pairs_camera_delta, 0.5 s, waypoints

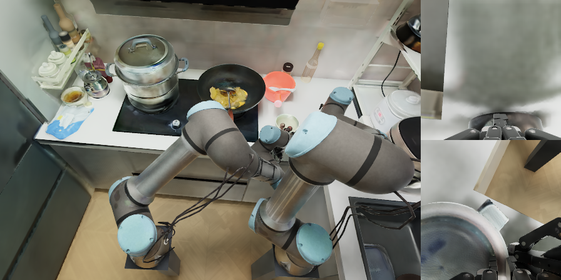R 472 9 1137, -1 55 83, -94 28 -20, 13. L 469 42 1180, 76 21 61, -20 -82 54, 0. Camera 1031, 1 -55 -84

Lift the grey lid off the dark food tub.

R: position x=+19 y=-71 z=+37 rotation rx=+0.2 ry=+0.1 rz=+0.0 grip=-13 | L: position x=-52 y=-9 z=-55 rotation rx=+0.0 ry=+0.1 rz=+0.0 grip=+1
